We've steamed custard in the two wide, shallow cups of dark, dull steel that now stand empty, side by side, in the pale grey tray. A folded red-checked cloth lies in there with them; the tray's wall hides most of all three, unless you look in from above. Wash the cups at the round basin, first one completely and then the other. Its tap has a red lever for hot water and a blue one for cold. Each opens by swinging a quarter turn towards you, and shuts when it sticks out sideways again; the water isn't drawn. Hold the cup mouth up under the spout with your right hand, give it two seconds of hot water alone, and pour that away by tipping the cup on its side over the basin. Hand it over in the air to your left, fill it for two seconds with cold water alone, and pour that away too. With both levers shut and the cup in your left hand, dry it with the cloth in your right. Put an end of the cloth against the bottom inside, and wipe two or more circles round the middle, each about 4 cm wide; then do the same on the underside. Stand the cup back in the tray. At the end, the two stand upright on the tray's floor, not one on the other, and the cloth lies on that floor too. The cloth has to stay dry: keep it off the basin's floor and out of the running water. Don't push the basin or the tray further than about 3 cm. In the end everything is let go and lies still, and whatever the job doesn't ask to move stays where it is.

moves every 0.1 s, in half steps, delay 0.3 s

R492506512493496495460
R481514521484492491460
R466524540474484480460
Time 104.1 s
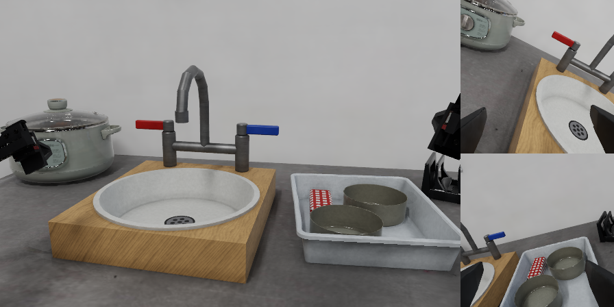C515 R566523353496499600594535504089 L428541379517519597590456493088

R458532552467478473468
R450544561460474468481
R444548566458472467493
R445556568458472467500
R445564568458470467500
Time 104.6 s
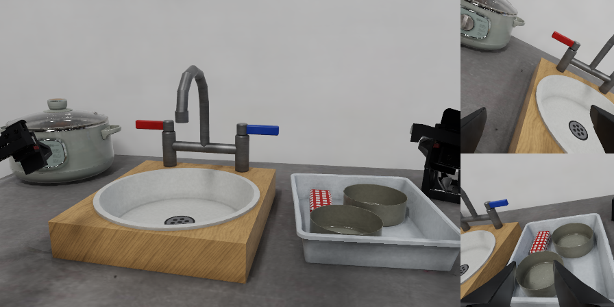C515 R559530361484523596596526510029 L428541379517519597590456493088

R444576566456470467500
R444582566456470467500
R449580559460472468500
R456578552463474472500
R468560536472482480500
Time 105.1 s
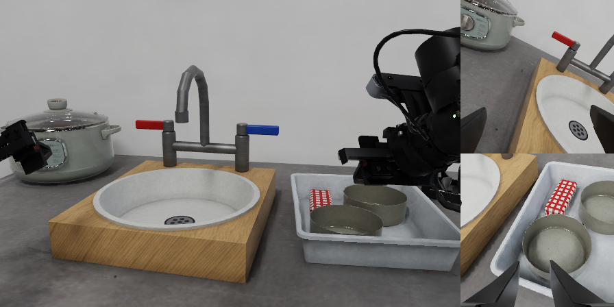C515 R545547378474562574596508527026 L428541379517519597590456493088

R478546524479486485500
R488524510488492492500
R494512503495496495500
R498504500
hold
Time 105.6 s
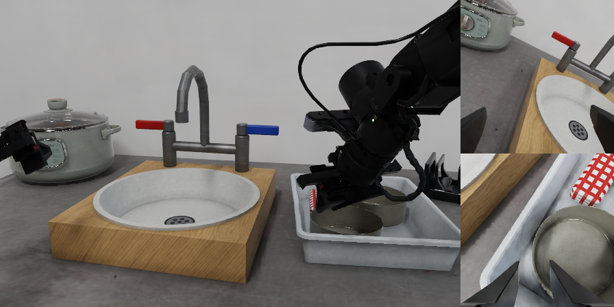C515 R537561388476582552592501540026 L428541379517519597590456493088

hold
R498504500
R498504500
hold
hold
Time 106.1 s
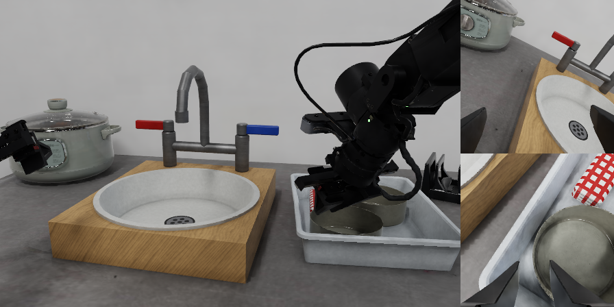C515 R537562388476583551591501541026 L428541379517519597590456493088

hold
hold
R496508511500494500500 L503496516500506502460
R492516522500488500500 L505494530501512506460
R494526525502486502500 L510486549504520510466
R496530523503488504500 L513478561506526513485
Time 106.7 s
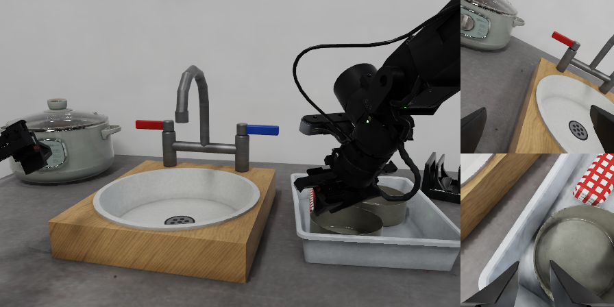C515 R536562388477583550591500542026 L428542380517520597590456494081

R501532518503492504500 L514468571511530514494
R504536510 L515462577513532516500
R505532507 L517466586511536518500
R505526507 L516468595512540520500
R505512505 L517472609510546525500
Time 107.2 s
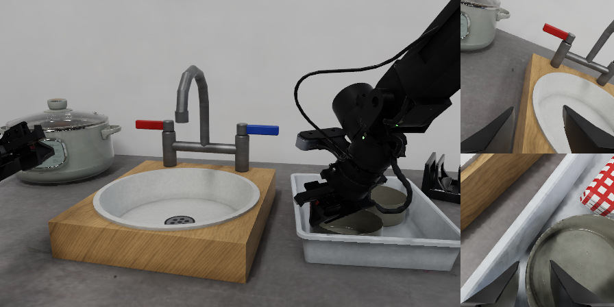C515 R536569393473583548587500549025 L429541393530524592590462480041

R501504504 L518474617511550527500
R500502502502500502475 L518484617509552527500
R500502500500500500475 L517496611506552525500
R500500500500500500488 L513508599502550524500
R500502498498500502494 L511516589500546522500
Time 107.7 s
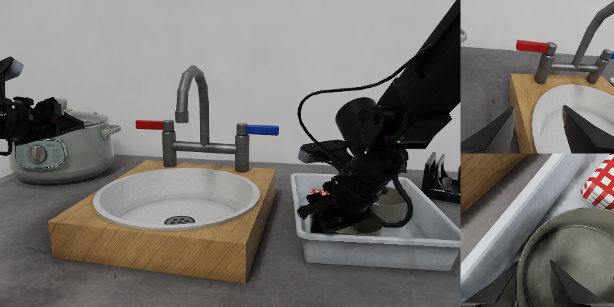C515 R537573393472583549587500549019 L432535419556526579583477449040

R499502496498500502494 L511526577499542520500
R497502496498500502494 L512532569499540518500
R499488496 L514536560499538516500
R499472496 L517536554498534514500
R499454494 L524536545498528511500
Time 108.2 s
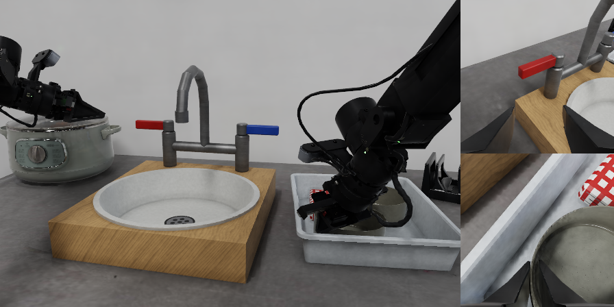C515 R537573394473583549587499549007 L435535444575536556562493422040

R499438496 L529536538495524507500
R475420494500488500494 L531534525494516503500
R448408493497478496494 L529532515494510501500
R400422497497460494494 L517522507496506499500
R372444502495450495495 L507516503
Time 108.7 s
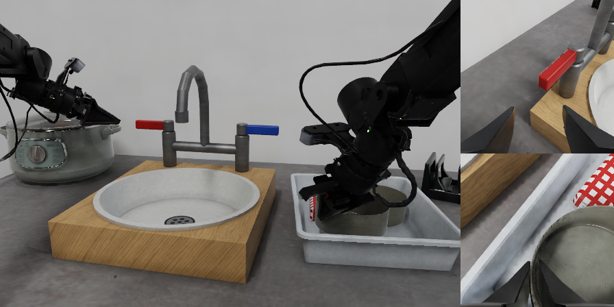C515 R537565393473583548587500549007 L439540458581544539544500410040

R356472511495440495495 L498514500
R357484517495438497495 L498512500
R359502528499436504495 L498514498
R360516534497434509495 L500514498
R374530532497446509495 L500514498
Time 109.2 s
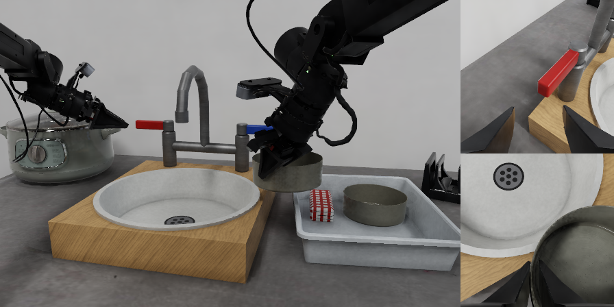C515 R510550396461585535564498577007 L442542460582544536541500409040

R386536524497460507495 L498514498
R417528512497476505495 L498514498
R442522506499488504495 L500514498
R474512500 L500514498
R490504500 L500514498
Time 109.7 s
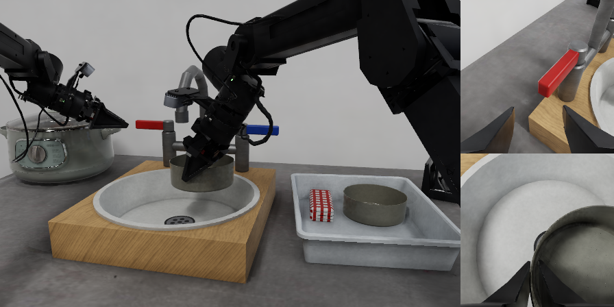C515 R479555405447583516528500596007 L442542460582544536541500409040

R496498501 L498514498
R496498501 L500514498
R496498501 L500512498
R496498501 L500512498
R496498503 L500512498
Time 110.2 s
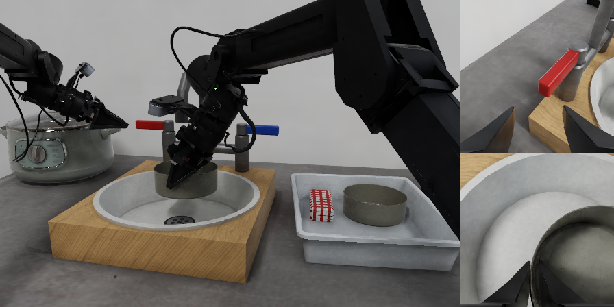C515 R475558405446583513525500597007 L442542460582544536541500409040

L500510498
L500510498
L500512498
L500512498
L500510498
L500510498
L500512498
L500510498
L500512498
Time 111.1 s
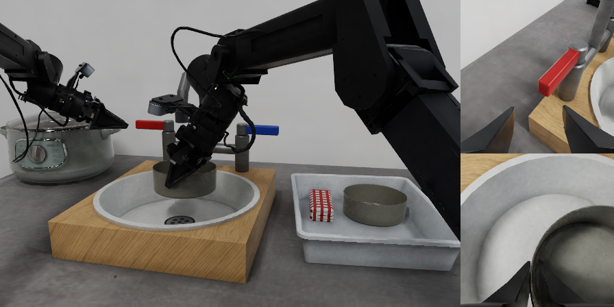C515 R474557405445583513525501597007 L442542460582544536541500409040

L500510498
L500510500
L500510498
L500510498
L500510498
L500510498
L500508498
L500508498
L500510498
L514510502
L529510505
L542510507
L544510509
L536508508
L528508507
L524510498
L522510488496496501500
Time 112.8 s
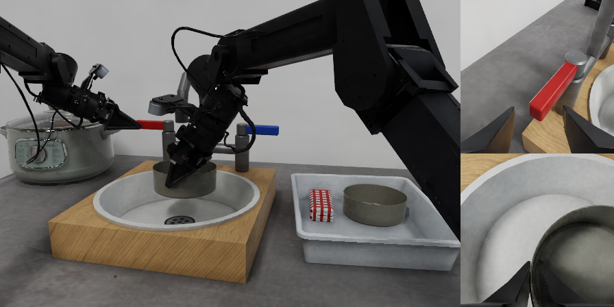C515 R474557406445583513525501597007 L450543461583544535539500408040

L510506478498492500500
L502498475500490500500
L504496465500488498500
L509496458499488496500
L517496455499486496500
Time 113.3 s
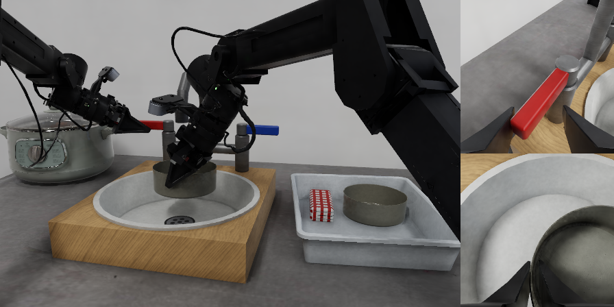C515 R474557406445583513525501597007 L454544458580545538543499410040

L522496454499486496500
L529496456499486496500
L534496462499486496500
L537496467499486496500
L538496473499488496500
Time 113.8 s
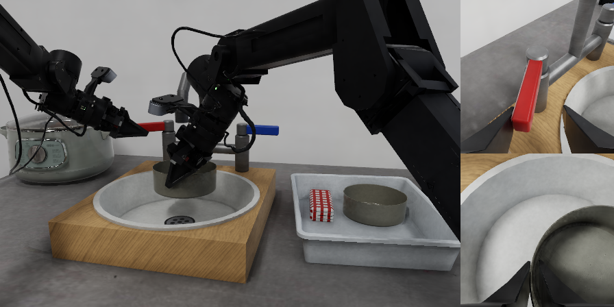C515 R474557406445583513525501597007 L455544448574546549555500416040

L539496477499490496500
L539496479499492496500
L536496484499494496500
L529496489
L512496500
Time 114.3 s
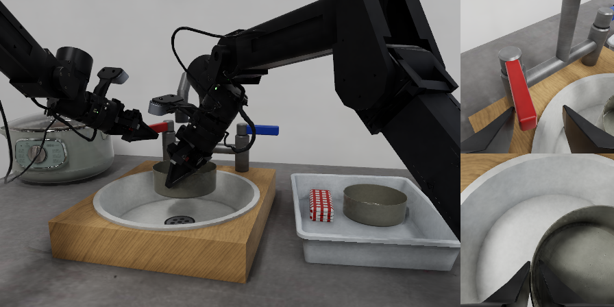C515 R474557406445583513525501597007 L461544442567546558566500425040

L499498508
L496498513501506496500
L496498513502506498500
L495498509
L499500504
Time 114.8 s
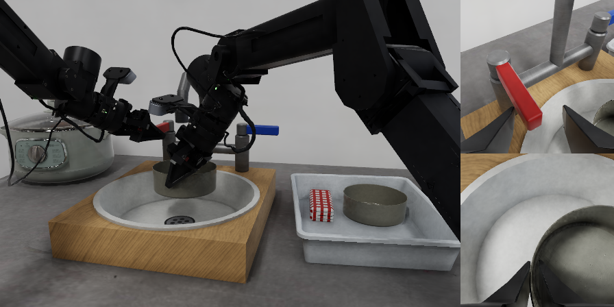C515 R474557406445583513525501597007 L463544441566546560567499426040

hold
hold
hold
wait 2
L501498504
L499496504
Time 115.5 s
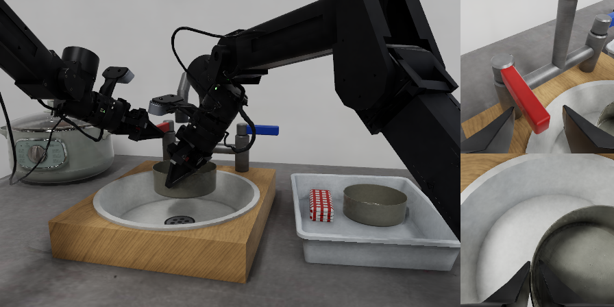C515 R474557406445583513525501597007 L463544442567545559566499425040

L499496506
L501500506
L501500508
L501502508
L501500508
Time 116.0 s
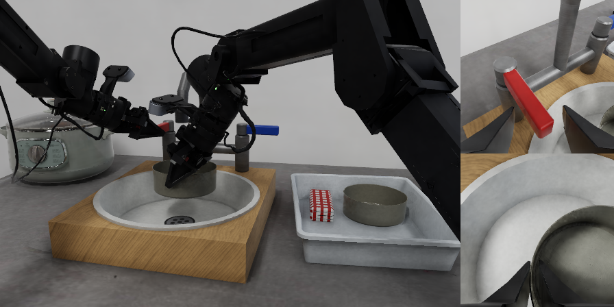C515 R474557406445583513525501597007 L463543443568545559566499425040

L501500508
L495500507
L489500508
L475502510500506500500
L466502514500512500500
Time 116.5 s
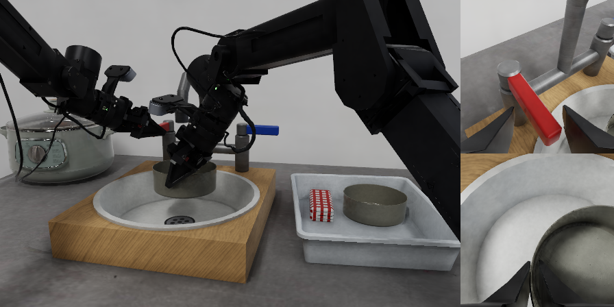C515 R474557406445583513525501597007 L463543445568545559566499425040

L453502522500512502500
L448500529500510502500
L453500534502512502500
L460502537503514504500
L472502535501514504500
